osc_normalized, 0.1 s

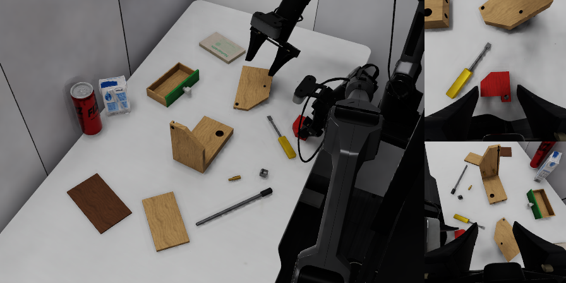R 329 -183 161, 20 60 -78, 95 -32 0, 65. L 176 -170 32, 44 -6 -89, -10 -99 1, 74. Camera -14 731 1023, 30 -57 -77, -89 -46 0

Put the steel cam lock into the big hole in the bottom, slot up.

[0.000, 0.000, 0.000, 0.000, 0.000, 0.000, 0.28, 0.016, 0.079, 0.061, 0.001, -0.008, -0.037, -0.50]
